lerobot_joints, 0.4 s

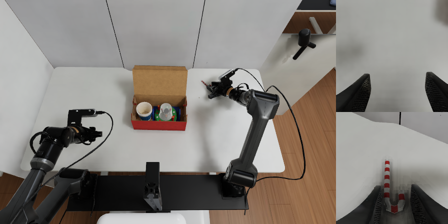R joints -15 137 -73 -73 -46 31, 520 -282 15, 69 53 -49, 61 -79 0, 31. L joints -5 45 -27 1 51 -8, 173 290 170, 42 0 -91, 1 -100 1, 59. Camera -143 -25 933, 48 -2 -88, -1 -100 1
{"right_j1.pos": -15.2, "right_j2.pos": 137.0, "right_j3.pos": -73.2, "right_j4.pos": -72.9, "right_j5.pos": -46.1, "right_j6.pos": 31.3, "right_grip.pos": 31, "left_j1.pos": -5.1, "left_j2.pos": 44.6, "left_j3.pos": -26.6, "left_j4.pos": 1.3, "left_j5.pos": 50.9, "left_j6.pos": -7.5, "left_grip.pos": 60}

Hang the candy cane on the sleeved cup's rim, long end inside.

{"right_j1.pos": -15.1, "right_j2.pos": 136.6, "right_j3.pos": -72.9, "right_j4.pos": -72.9, "right_j5.pos": -46.0, "right_j6.pos": 31.2, "right_grip.pos": 9, "left_j1.pos": -5.1, "left_j2.pos": 44.6, "left_j3.pos": -26.6, "left_j4.pos": 1.3, "left_j5.pos": 50.9, "left_j6.pos": -7.5, "left_grip.pos": 61}
